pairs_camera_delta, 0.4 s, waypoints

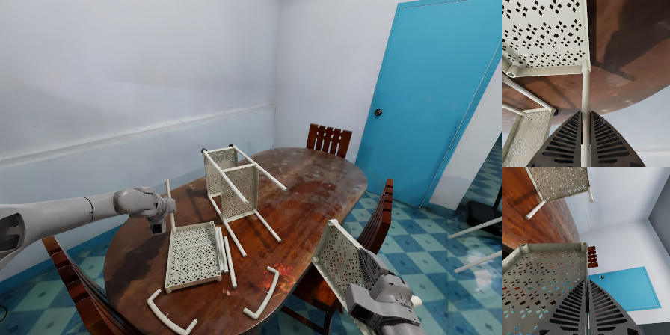R 325 247 586, 16 -33 93, 23 -90 -36, 2. L -367 195 917, -14 26 96, -98 8 -16, 13. Base. Camera 728, 1 -89 -45

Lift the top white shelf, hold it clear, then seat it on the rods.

R: grip=-2 | L: position x=+3 y=+1 z=-2 rotation rx=+3.8 ry=-0.1 rz=+0.7 grip=-13
